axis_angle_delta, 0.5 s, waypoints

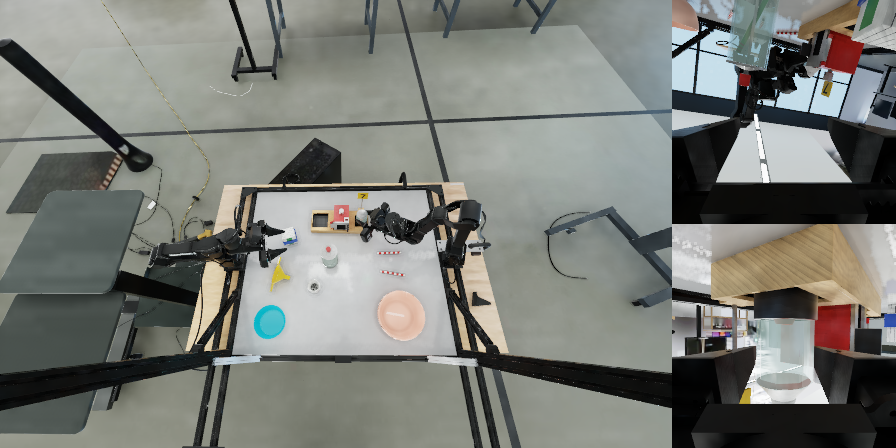R 182 -91 76, 57 75 -33, -80 60 -1, 48. L 38 225 167, 19 -96 -19, 95 23 -22, 80. Camera -295 0 1026, 42 2 -91, 0 -100 -3

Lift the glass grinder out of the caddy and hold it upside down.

right position: -1.9 2.0 14.8; rotation: 0.68 0.72 -0.14 33.9; gripper: 0.6
